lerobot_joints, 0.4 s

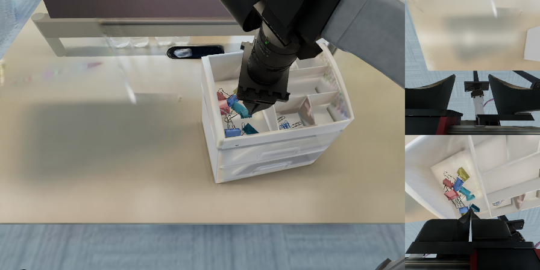R joints 36 107 112 -78 14 44, 323 -102 210, 37 -4 -93, -19 -98 -3, 0. L joints 11 85 111 -88 6 10, 269 352 312, 47 -1 -88, -1 -100 1, 87. Camera 53 -4 550, 52 -1 -85, -1 -100 0
{"right_j1.pos": 35.7, "right_j2.pos": 107.0, "right_j3.pos": 111.7, "right_j4.pos": -77.9, "right_j5.pos": 14.1, "right_j6.pos": 44.4, "right_grip.pos": 0, "left_j1.pos": 11.2, "left_j2.pos": 85.0, "left_j3.pos": 111.0, "left_j4.pos": -88.4, "left_j5.pos": 5.9, "left_j6.pos": 10.0, "left_grip.pos": 100}

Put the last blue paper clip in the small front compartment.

{"right_j1.pos": 35.8, "right_j2.pos": 108.3, "right_j3.pos": 111.0, "right_j4.pos": -77.2, "right_j5.pos": 12.3, "right_j6.pos": 43.8, "right_grip.pos": 0, "left_j1.pos": 11.2, "left_j2.pos": 85.0, "left_j3.pos": 111.0, "left_j4.pos": -88.4, "left_j5.pos": 5.9, "left_j6.pos": 10.0, "left_grip.pos": 100}
